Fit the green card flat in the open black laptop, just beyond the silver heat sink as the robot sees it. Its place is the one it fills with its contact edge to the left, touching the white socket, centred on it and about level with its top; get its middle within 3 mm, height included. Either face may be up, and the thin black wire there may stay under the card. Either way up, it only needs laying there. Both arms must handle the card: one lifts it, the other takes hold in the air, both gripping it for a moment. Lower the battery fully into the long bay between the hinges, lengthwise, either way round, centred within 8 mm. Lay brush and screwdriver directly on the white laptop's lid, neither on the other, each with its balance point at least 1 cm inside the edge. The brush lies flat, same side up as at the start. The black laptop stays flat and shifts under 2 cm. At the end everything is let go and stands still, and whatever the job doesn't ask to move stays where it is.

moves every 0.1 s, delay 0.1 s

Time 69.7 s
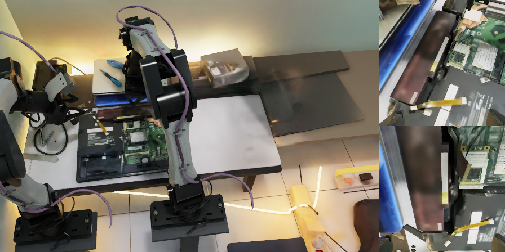C555 R458707422472596497514501401061 L426698405569560539549501413050

hold
hold
hold
hold
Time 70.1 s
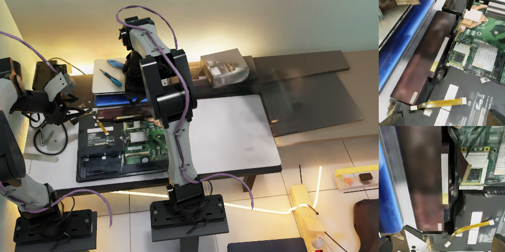C555 R458707422473596497514501401061 L426698405569560539549501413050

hold
hold
hold
hold
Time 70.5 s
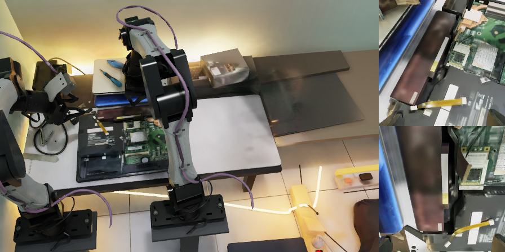C555 R458707422473596497514501401061 L426698405569560539549501413050

done
